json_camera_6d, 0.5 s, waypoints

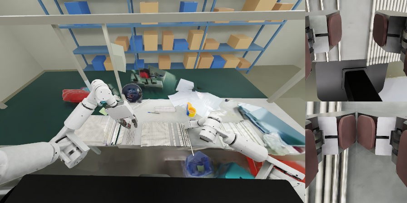R 324 239 970, 0 33 94, 100 -4 2, 16. L -164 207 864, 27 65 71, 96 -20 -18, 49. Base. Camera 886, -1 -69 -73
{"right": {"position": [0.324, 0.239, 0.970], "rotation": [-0.039, -0.943, 0.331, 0.999, -0.035, 0.018], "gripper": 0.016}, "left": {"position": [-0.164, 0.207, 0.864], "rotation": [-0.022, -0.728, 0.685, 0.962, -0.202, -0.184], "gripper": 0.049}, "base": [0.000, 0.000, 0.000]}

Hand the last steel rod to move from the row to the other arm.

{"right": {"position": [0.328, 0.254, 0.956], "rotation": [-0.030, -0.940, 0.340, 1.000, -0.028, 0.010], "gripper": 0.016}, "left": {"position": [-0.165, 0.207, 0.864], "rotation": [-0.029, -0.730, 0.682, 0.963, -0.204, -0.177], "gripper": 0.043}, "base": [0.000, 0.000, 0.001]}
